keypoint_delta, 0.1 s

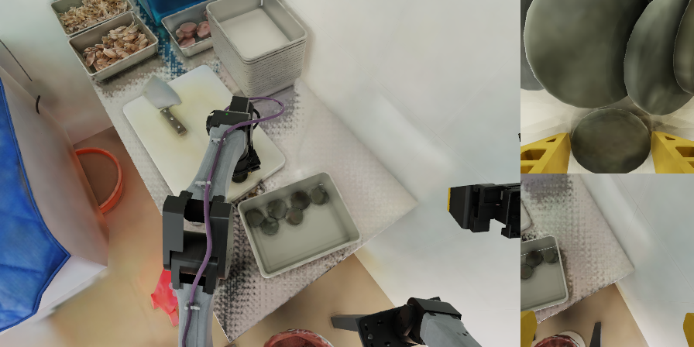R 336 392 163, -1 76 65, 100 -5 7, 93. L -60 715 351, -3 100 7, 93 0 38, 49. Camera 750, 0 90 44, 100 0 0

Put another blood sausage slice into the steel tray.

R500500500500500500500500499 L499461491498496518507501521
